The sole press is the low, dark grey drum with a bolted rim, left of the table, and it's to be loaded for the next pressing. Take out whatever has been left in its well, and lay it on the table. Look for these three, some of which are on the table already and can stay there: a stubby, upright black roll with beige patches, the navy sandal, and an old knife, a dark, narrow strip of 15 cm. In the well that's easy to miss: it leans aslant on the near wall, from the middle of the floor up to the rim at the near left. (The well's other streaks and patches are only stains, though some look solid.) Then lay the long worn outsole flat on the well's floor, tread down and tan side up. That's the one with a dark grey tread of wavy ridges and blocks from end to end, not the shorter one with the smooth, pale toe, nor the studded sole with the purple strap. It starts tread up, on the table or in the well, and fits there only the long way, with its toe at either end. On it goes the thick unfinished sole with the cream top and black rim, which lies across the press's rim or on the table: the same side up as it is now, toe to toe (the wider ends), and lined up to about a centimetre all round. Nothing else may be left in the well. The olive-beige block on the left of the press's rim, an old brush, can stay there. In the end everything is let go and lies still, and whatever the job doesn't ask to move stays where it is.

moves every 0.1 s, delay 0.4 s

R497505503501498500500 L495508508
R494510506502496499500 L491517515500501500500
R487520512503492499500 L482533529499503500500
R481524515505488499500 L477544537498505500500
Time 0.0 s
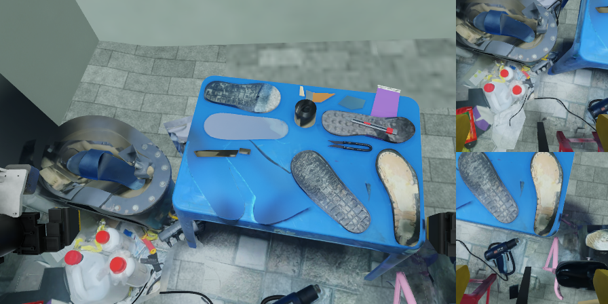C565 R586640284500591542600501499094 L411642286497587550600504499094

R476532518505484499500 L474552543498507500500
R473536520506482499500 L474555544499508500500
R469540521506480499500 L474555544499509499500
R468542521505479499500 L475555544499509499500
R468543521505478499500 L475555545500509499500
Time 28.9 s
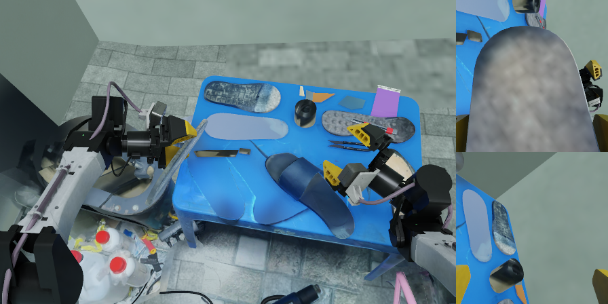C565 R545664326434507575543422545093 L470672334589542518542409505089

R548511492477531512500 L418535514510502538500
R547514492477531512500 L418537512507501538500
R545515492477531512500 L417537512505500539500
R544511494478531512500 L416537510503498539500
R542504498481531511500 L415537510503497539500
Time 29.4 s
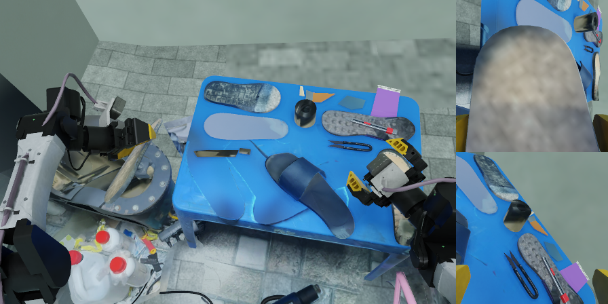C565 R564670323465531588573450547093 L438681340566569529573432494089

R541501501482531510500 L414536512503495539500
R537506501482530510500 L413537511501493539500
R534513502482529510500 L414542508498491539500
R527519502483526509500 L415550506496489538500
R521519502484523507500 L416555504496486538500
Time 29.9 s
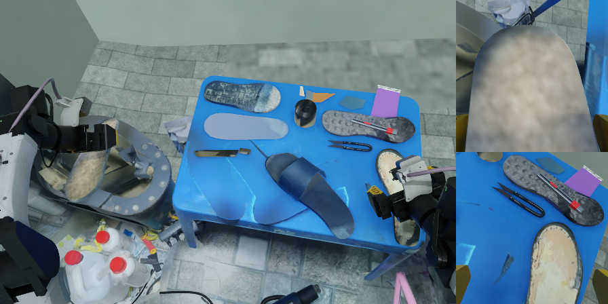C565 R581683317491564577594480528093 L404691348527587541596474491089

R514515505489517505500 L423560504496482536500
R510513507493511503500 L429563503496478534500
R506507507497506502500 L447565504497473527500
R503502507499503501500 L463566503499470520500
R502498508 L484559505505467509500
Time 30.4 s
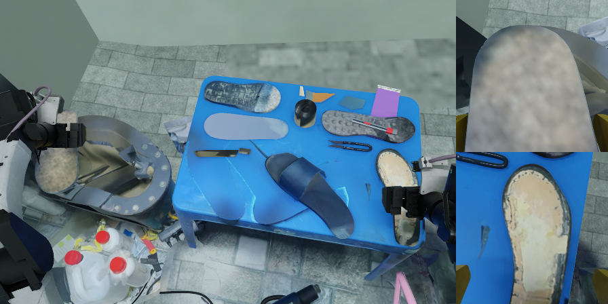C565 R593692315505583556600496498093 L369700359478581554597523504089

R502497509 L503545512512466502500
R501497508 L516529515516470496500
R501497508 L520522512517474493500
R501498506 L517523505514478491500
R500500504 L512527500511481491500
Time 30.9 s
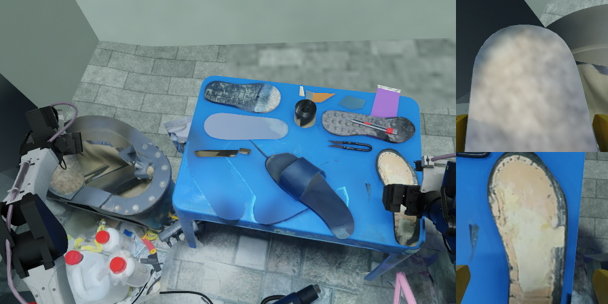C565 R595695315507586551600498490093 L350724363443570542582547533089

L513534498509483490500
L517540498508484489500
L521542499509485487500
L523543500510485486500
L523543500510486485500
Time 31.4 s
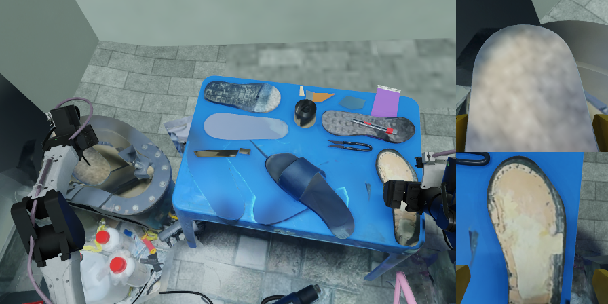C565 R595695317507586551600498490093 L357732367440570539574531559089

L522544499510486484500
L518542498507489487500
L516538496504491491500
L513532495502494495500
L510526496500496497500
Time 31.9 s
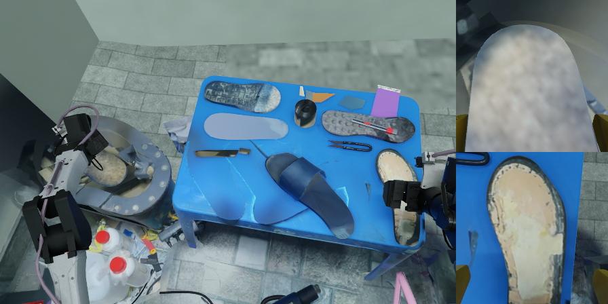C565 R595695317507586551600498490093 L362746366446576535567514573089

L509518497
L509516497
L508514497
L508513497
L508513497
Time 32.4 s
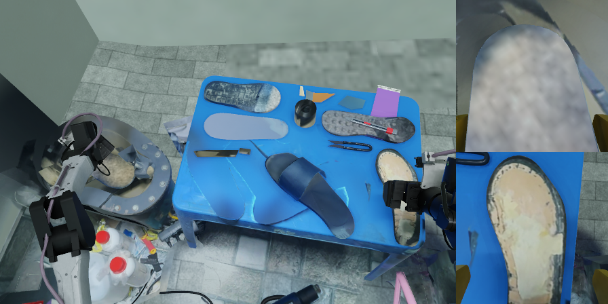C565 R595695317507586551600498490093 L365755364450580534562504579089

L508513497
L507511497
L504506498
hold
hold
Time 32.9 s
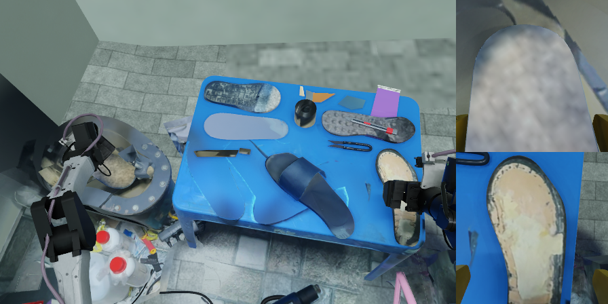C565 R595695317507586551600498490093 L366756364451580534561504579089

L498501499
L498501499
hold
hold
hold
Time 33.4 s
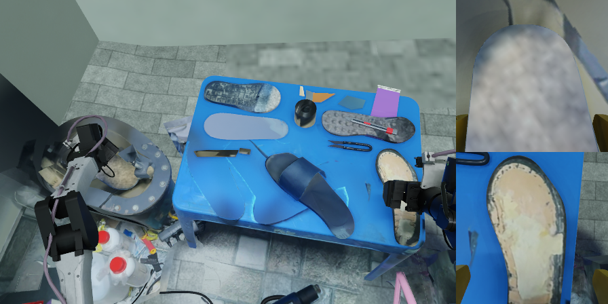C565 R595695317507586551600498490093 L368758364451581533561504579089

hold
hold
L499500499500500500514
L499501499500500500506
hold
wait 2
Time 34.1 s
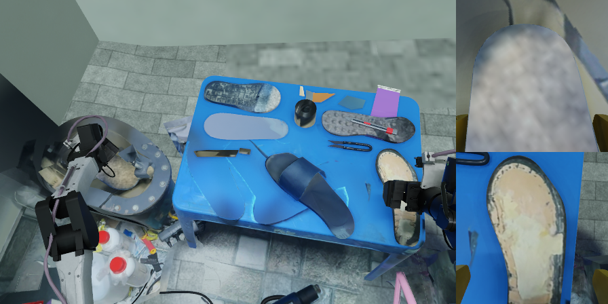C565 R595695317507586551600498490093 L367759364451580533560505580089

hold
R502508498498500500500 L499493503501500500500
R503517496496500500500 L499485506503500501500
R504526493494500501500 L498476510504500501500
R505530491492500501500 L497468512505500501500
R503531489491500502500 L496455515507501502500
R500531488491500502500 L495442520509501502500
